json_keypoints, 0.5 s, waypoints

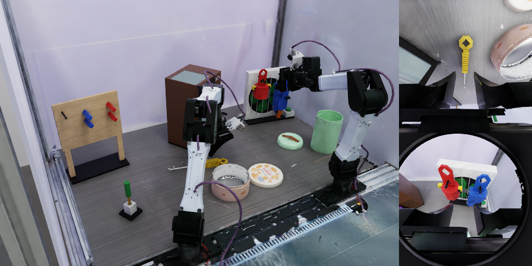R 454 -385 232, 96 -5 -27, -4 -100 4, 57. L 359 31 82, -3 -18 -98, -98 20 -1, 44. Camera -624 606 853, 75 -40 -52, -47 -88 0
{"right": {"points": [338.2, -379.0, 263.6, 455.3, -346.2, 230.0, 452.2, -423.5, 233.0]}, "left": {"points": [362.2, 52.1, 199.8, 327.0, 37.3, 81.6, 390.0, 24.1, 82.0]}}

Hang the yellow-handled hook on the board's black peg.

{"right": {"points": [350.0, -409.5, 273.4, 471.1, -392.6, 242.2, 456.7, -469.4, 242.4]}, "left": {"points": [361.1, 48.2, 200.8, 325.4, 33.7, 82.6, 389.2, 19.9, 83.1]}}
